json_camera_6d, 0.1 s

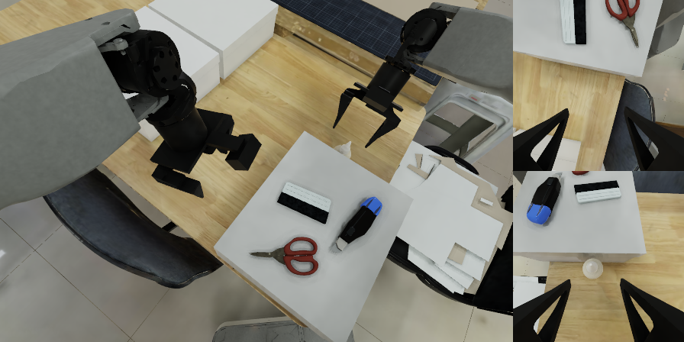R 206 -82 572, -42 78 46, -81 -55 20, 76. L -78 -1 447, 20 53 83, -41 81 -42, 88. Camera 578, 8 -42 -90
{"right": {"position": [0.206, -0.082, 0.572], "rotation": [-0.409, 0.294, -0.864, -0.810, -0.553, 0.195], "gripper": 0.076}, "left": {"position": [-0.078, -0.001, 0.447], "rotation": [0.889, 0.254, -0.381, -0.411, 0.811, -0.417], "gripper": 0.088}}

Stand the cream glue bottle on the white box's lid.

{"right": {"position": [0.195, -0.054, 0.585], "rotation": [-0.415, 0.296, -0.860, -0.807, -0.557, 0.197], "gripper": 0.077}, "left": {"position": [-0.078, -0.001, 0.447], "rotation": [0.889, 0.254, -0.381, -0.411, 0.811, -0.417], "gripper": 0.088}}
